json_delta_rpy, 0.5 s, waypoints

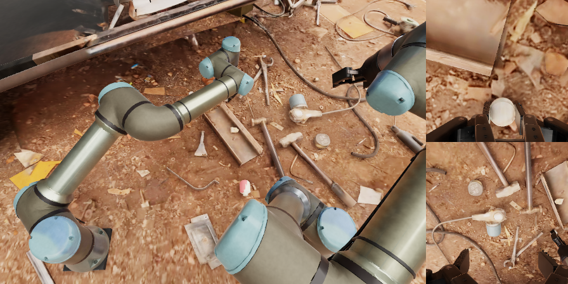R 369 -460 426, 46 0 -89, 2 100 1, 88. L 696 -141 21, 0 0 -100, 71 71 0, 34. Camera -126 -39 936, 52 -2 -86, -3 -100 0

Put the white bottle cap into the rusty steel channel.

{"left": {"position": {"x": -0.6, "y": 0.4, "z": 51.7}, "rotation": {"roll": 0.0, "pitch": 0.1, "yaw": 0.0}, "grip": 0.00}}
